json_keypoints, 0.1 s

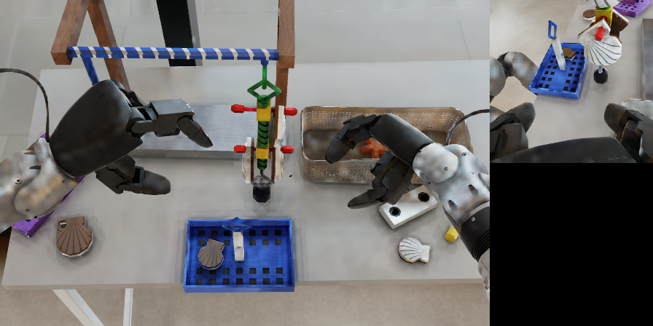R 379 -90 96, -33 78 -53, 94 30 -15, 69, tips -26 57 126, -25 137 118, -53 60 57. L 306 94 231, 14 -71 -69, 34 -62 70, 60, tips 6 47 129, 6 117 134, 42 40 58. Camera -3 -1 702, 55 5 -83, 6 -100 -2
{"right": {"points": [419.1, -184.0, 159.3, 337.1, -103.7, 102.6, 421.1, -76.7, 89.5], "thumb": [-25.6, 56.9, 126.0], "index": [-24.6, 136.8, 118.0], "middle": [-53.3, 59.9, 56.5]}, "left": {"points": [288.5, 178.9, 314.3, 319.2, 69.3, 259.1, 292.1, 119.0, 203.0], "thumb": [5.8, 47.0, 129.1], "index": [6.2, 116.5, 133.7], "middle": [42.3, 40.4, 58.5]}}

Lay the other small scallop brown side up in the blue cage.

{"right": {"points": [414.0, -185.3, 167.0, 329.5, -121.7, 92.8, 416.8, -83.6, 87.5], "thumb": [-25.4, 57.8, 126.0], "index": [-24.6, 136.7, 118.0], "middle": [-53.3, 59.9, 56.4]}, "left": {"points": [288.6, 179.0, 314.2, 320.2, 67.4, 261.3, 291.0, 121.0, 200.7], "thumb": [5.7, 47.5, 129.1], "index": [6.0, 115.7, 133.6]}}
